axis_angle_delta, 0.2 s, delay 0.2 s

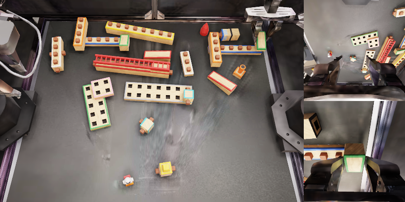R 297 -375 47, -27 -2 -96, 0 -100 2, 31. L -8 288 281, 0 -31 -95, 100 1 0, 50. Camera -254 2 729, 41 0 -91, 1 -100 0

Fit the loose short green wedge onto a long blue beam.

right position: 0.7 0.0 0.5; rotation: 0.42 -0.87 -0.26 1.7; gripper: 0.0
left position: 0.0 0.0 0.0; gripper: 5.0
